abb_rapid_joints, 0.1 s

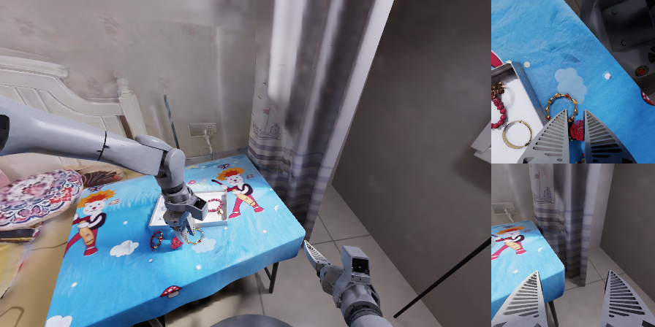R joints -107 3 -8 -145 -3 -26 -11, 391 -227 105, 88 -12 -47, -13 -99 0, 119. L joints -52 47 134 -105 -22 28 -49, 469 228 43, 0 -1 -100, -94 34 0, 28. Base. Camera 49 27 670, 81 0 -59, 0 -100 0
T_ROB_R: MoveAbsJ [-106.8,2.5,-8.0,-145.1,-3.0,-25.9,-11.3], vmax, fine, tool0;
T_ROB_R: g_MoveTo 119.3;
T_ROB_L: MoveAbsJ [-52.4,47.5,133.8,-105.3,-21.6,27.5,-48.6], vmax, fine, tool0;
T_ROB_L: g_MoveTo 27.8;
Set_base [0.0,0.0,0.0];

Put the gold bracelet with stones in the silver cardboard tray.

T_ROB_R: g_MoveTo 119.2;
T_ROB_L: MoveAbsJ [-50.5,46.7,133.7,-104.0,-21.6,27.2,-47.5], vmax, fine, tool0;
T_ROB_L: g_MoveTo 29.5;
Set_base [-0.1,0.0,0.0];
